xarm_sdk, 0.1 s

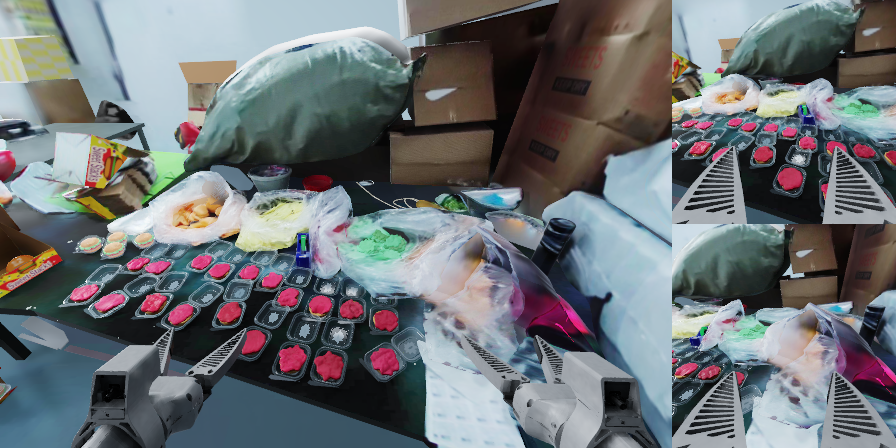R 346 -269 214, 93 -2 -36, -2 -100 1, 119. L 348 262 223, 94 0 -34, 0 -100 0, 119. Base. Camera 47 26 659, 84 1 -54, 1 -100 0
right.set_servo_cartesian([346.0, -269.4, 214.1, 179.0, -68.8, -0.1])
right.set_gripper_position(842)
left.set_servo_cartesian([347.6, 262.1, 222.5, -179.2, -70.0, -0.7])
left.set_gripper_position(846)
base.move(0.0, 0.0, 0.0)

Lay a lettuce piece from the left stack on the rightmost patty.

right.set_servo_cartesian([346.1, -269.4, 214.0, 179.0, -68.8, -0.2])
left.set_servo_cartesian([347.7, 262.1, 222.4, -179.2, -70.0, -0.7])
left.set_gripper_position(845)
base.move(10.0, 2.5, 0.0)
